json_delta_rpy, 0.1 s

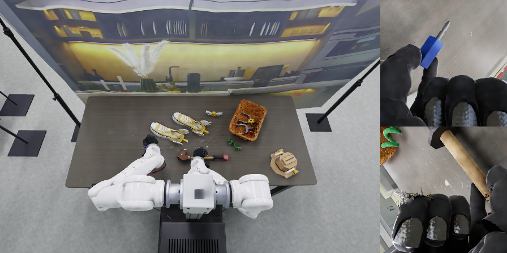R 317 -58 15, -1 -19 -98, -100 3 1, 11, tips 12 -146 198, 10 -158 188, 2 -128 109, 15 -127 98, 24 -125 89. L 388 295 44, -3 23 -97, 96 27 3, 12, tips -7 150 186, -2 162 181, -18 123 105, -6 123 92, 0 126 80. Camera -151 42 1347, 47 -2 -88, 0 -100 2

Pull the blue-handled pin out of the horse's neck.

{"right": {"grip": 0.00}, "left": {"position": {"x": -0.2, "y": 1.9, "z": -7.2}, "rotation": {"roll": 0.7, "pitch": 0.1, "yaw": 0.3}, "grip": 0.00}}
